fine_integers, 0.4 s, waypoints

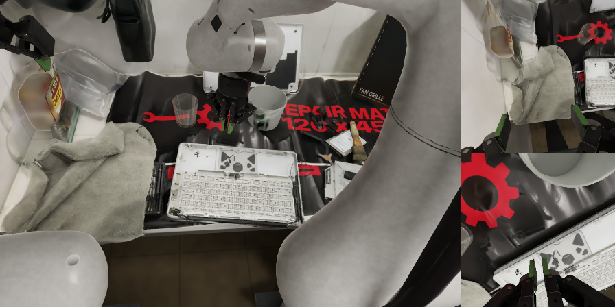R 479 -95 87, -11 6 -99, -53 -85 1, 12. L 345 269 371, 43 -1 -90, -2 -100 0, 87. Camera -125 -5 694, 64 -11 -76, -10 -99 6
47905,-9458,8687,-29846,8592,1907,1232,34499,26902,37072,30633,-348,6870,8733

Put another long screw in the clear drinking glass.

43065,-3515,3852,-29353,9250,2535,1306,34499,26902,37073,30633,-348,6870,8738
